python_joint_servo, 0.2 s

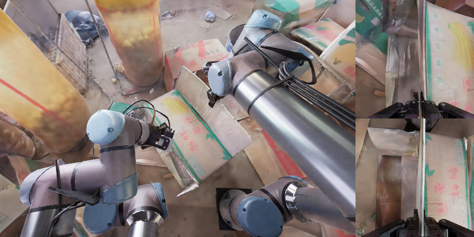R joints -66 -85 -109 -83 110 -11, 395 -125 427, -23 27 -93, -52 77 35, 5. L joints -79 -43 -143 -73 71 153, 259 78 373, 21 -29 -93, 56 -75 36, 6. Camera 82 0 945, 42 3 -91, 3 -100 -1
right.servo_j([-1.160, -1.480, -1.901, -1.453, 1.917, -0.198])
right.gripper.move(0.005)
left.servo_j([-1.384, -0.756, -2.502, -1.276, 1.246, 2.670])
left.gripper.move(0.006)

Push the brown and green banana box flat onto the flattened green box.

right.servo_j([-1.118, -1.523, -1.848, -1.489, 1.895, -0.268])
right.gripper.move(0.000)
left.servo_j([-1.429, -0.712, -2.511, -1.280, 1.289, 2.519])
left.gripper.move(0.000)
